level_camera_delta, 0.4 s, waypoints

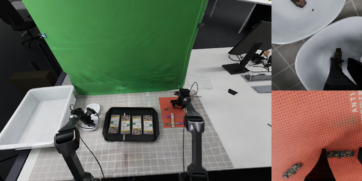R 334 929 617, 2 100 8, 97 0 -25, 58. L -389 927 470, 8 99 12, 87 -1 -49, 24. Camera 943, -2 75 66, 100 3 0

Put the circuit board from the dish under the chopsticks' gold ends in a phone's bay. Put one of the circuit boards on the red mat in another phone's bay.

R494508497499499501490 L503510496498501500489
